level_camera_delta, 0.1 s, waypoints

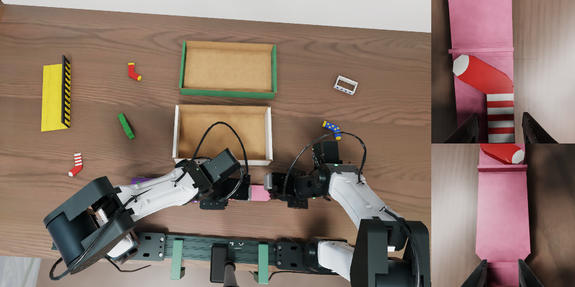R 173 890 147, -62 79 1, 3 1 100, 22. L 29 893 140, 33 95 -3, -5 -1 -100, 33. Camera 925, 1 95 31, 100 -1 0

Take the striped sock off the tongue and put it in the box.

R500500500500500499478 L500500500500500500467
